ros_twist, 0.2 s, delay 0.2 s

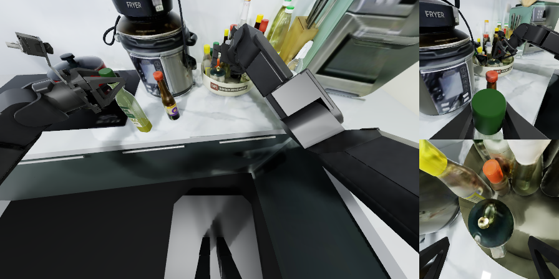R 753 -30 132, 49 38 -79, 14 -92 -36, 99. L 516 273 232, 73 -68 -10, -68 -73 0, 28. Base. Camera 220 27 424, 50 0 -87, 0 -100 0

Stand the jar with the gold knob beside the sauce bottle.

right_twist: {linear: {x: 0.044, y: 0.059, z: -0.091}, angular: {x: -0.01, y: -0.01, z: 0.02}}
right_gripper: {position: 0.100}
left_twist: {linear: {x: 0.000, y: 0.000, z: 0.000}, angular: {x: 0.00, y: 0.00, z: 0.00}}
left_gripper: {position: 0.000}
cmd_vel: {linear: {x: 0.000, y: 0.000}, angular: {z: 0.00}}
